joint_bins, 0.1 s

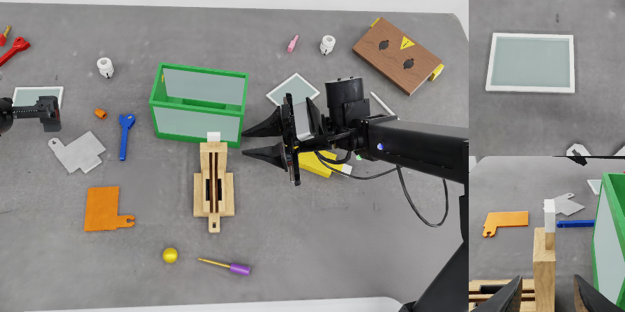R joints 13 104 54 1 -69 -49, 333 -67 110, 3 96 -27, 100 -3 0, 32. L joints 10 90 54 -12 7 4, 415 344 92, 66 -2 -75, 2 -100 5, 113. Camera 1 4 704, 46 -7 -89, -4 -100 5

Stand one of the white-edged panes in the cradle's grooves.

128 128 128 128 128 128 73 128 145 152 111 126 130 254
